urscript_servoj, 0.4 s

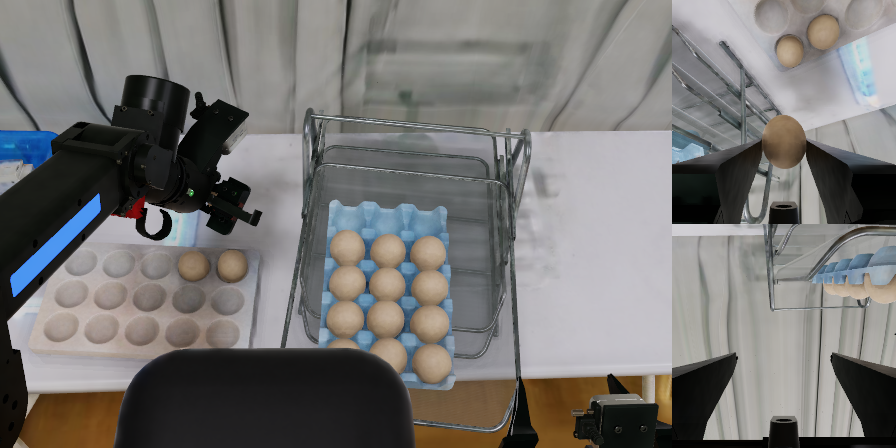R joints 2 4 1 0 1 2, 250 -247 243, 99 2 -12, -2 100 1, 86. L joints -13 120 100 -34 11 17, 519 100 192, 46 -31 -83, 54 84 -1, 40. Camera -7 -5 856, 59 -4 -80, -3 -100 3
servoj([0.0431, 0.0657, 0.0123, -0.0004, 0.0182, 0.0324]) # right
rq_move(0) # right
servoj([-0.2295, 2.0878, 1.7487, -0.5897, 0.1853, 0.2988]) # left
rq_move(136) # left

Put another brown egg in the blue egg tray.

servoj([-0.4731, 2.1886, 2.0740, -0.7901, 0.0022, 0.0684]) # left
rq_move(158) # left
